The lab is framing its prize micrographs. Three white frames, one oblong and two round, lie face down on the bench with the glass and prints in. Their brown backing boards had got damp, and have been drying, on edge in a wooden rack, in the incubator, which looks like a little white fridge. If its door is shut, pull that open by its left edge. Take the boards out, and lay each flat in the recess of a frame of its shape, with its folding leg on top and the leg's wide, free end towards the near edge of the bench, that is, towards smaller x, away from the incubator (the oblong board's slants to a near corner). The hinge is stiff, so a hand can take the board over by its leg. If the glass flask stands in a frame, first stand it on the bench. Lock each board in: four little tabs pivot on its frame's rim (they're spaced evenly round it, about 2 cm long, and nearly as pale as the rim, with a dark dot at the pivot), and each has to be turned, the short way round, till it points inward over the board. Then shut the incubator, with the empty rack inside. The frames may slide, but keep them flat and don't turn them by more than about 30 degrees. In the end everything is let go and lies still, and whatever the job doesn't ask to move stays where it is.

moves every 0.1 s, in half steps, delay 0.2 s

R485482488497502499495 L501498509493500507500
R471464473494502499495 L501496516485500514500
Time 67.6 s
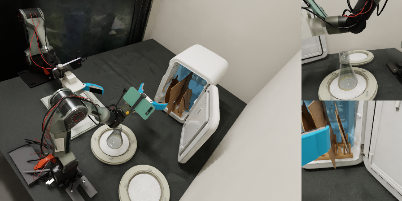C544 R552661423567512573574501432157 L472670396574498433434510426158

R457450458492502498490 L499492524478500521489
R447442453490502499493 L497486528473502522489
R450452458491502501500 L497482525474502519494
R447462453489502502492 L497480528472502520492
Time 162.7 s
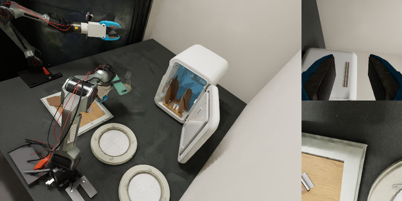C544 R475711443484594530573532440023 L488636521596498530494401511050

R486508478494506502500
R484508479494502502500
R482508478494500502500
R482508478494500502500
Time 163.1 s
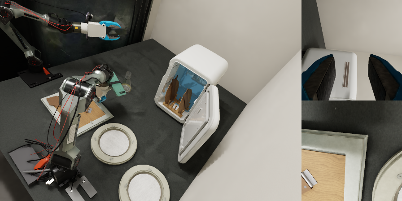C544 R475711442486594531570532436023 L488636521596498530494401511050

R482508478494500502500
R482510478494500502500
R483510480494500502500
R481508481494500502500
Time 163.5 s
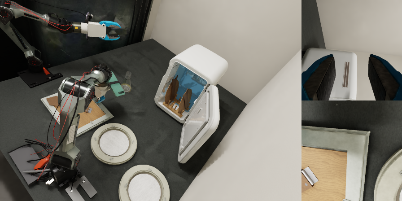C544 R473711441486594531570532436023 L488636521596498530494401511050

R480508480494500502500
R483508480494500502500
R488508481494500502500
R495508484
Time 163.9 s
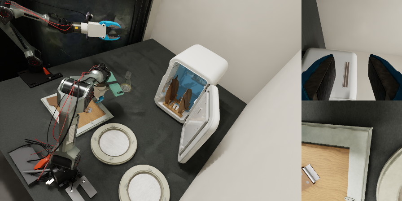C544 R472711441486594531570532436023 L488636521596498530494401511050

R495508484
R497506483
R498504482
R498500482
R499494484
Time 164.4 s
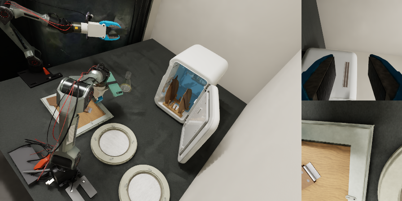C544 R470711440486594531569532435023 L488636521596498530494401511050

R499484484
R501474487
R512452493
R523432499
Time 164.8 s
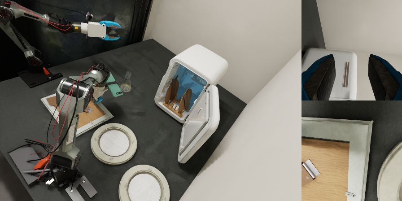C544 R470711439485594530569531435023 L488636521596498530494401511050

R533410503506500498500
R543402501508502497500
R543410497505502497500
R541420493505500497500
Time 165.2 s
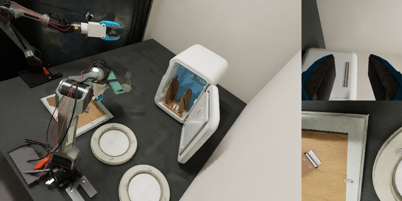C544 R471704436483595526569530434023 L488636521596498530494401511050

R528444496505500497500
R522462501505500497500
R513474506505500497500
R513476509505500497500
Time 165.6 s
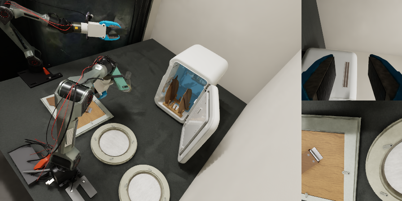C544 R475695434484595526569530434023 L488636521596498530494401511050

R513476509507500496500
R514476510507500496500
R513480509505500497500
R509486506
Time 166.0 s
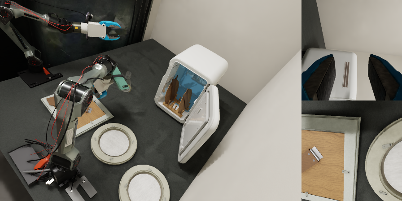C544 R475694434484595526569530434023 L488636521596498530494401511050

R506494501
hold
hold
hold
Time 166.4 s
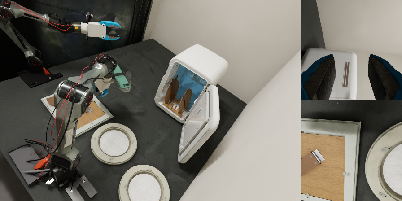C544 R477692435485595528569530435023 L488636521596498530494401511050

hold
R517498501507500493500
R534494502515502486500
R562492504524502475500
R579488509530502469500
R592486511534502464500
